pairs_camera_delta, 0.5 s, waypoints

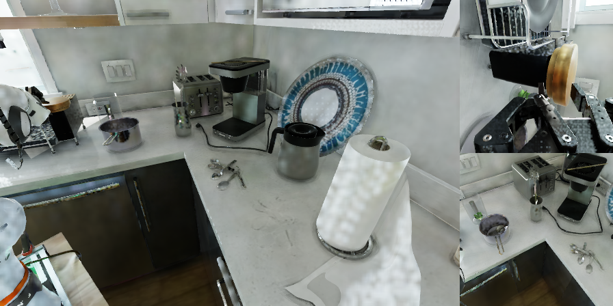R -718 -174 881, -27 -8 96, -13 -98 -12, 41. Camera 527, -1 -85 -53

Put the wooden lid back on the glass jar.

position x=-7 y=-8 z=+15 rotation rx=+0.9 ry=-0.5 rz=-0.2 grip=-1
